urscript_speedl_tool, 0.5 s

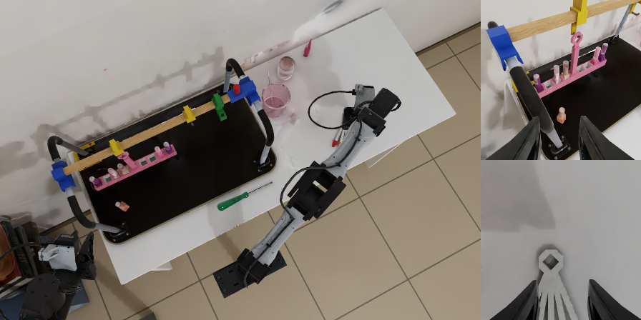R 360 1184 460, 7 89 45, 100 -4 -8, 41. L -366 952 71, 7 46 89, 100 0 -8, 33. Camera 1249, 0 97 26, 100 0 0

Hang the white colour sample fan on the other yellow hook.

speedl(in_tool([0.001, -0.001, 0.001, 0.01, 0.01, -0.01]), a=5) # right
rq_move(149) # right
speedl(in_tool([0.000, 0.000, 0.000, 0.00, 0.00, 0.00]), a=5) # left
rq_move(166) # left
